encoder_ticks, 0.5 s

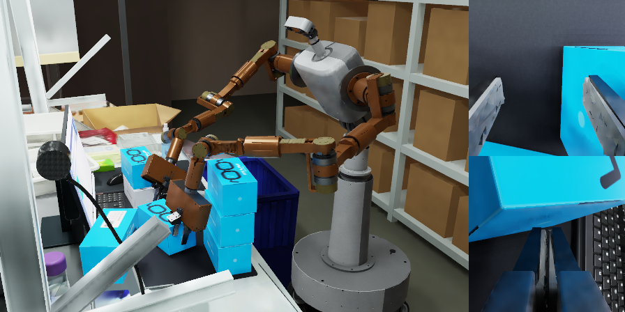R joints 7 100 71 -24 35 37 -79, 724 184 564, 49 58 -65, 80 0 60, 0. L joints -23 41 -7 -69 -83 70 -57, 700 433 564, 22 -11 -97, 31 -93 18, 39. Camera 979 1677 1279, -32 -88 -34, -94 34 0
2131,3187,2851,1773,2444,2475,1155,0,1783,2515,1963,1261,1105,2840,1397,39

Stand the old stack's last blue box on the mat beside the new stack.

2130,3173,2814,1732,2469,2491,1181,0,1774,2505,1951,1250,1094,2843,1402,40
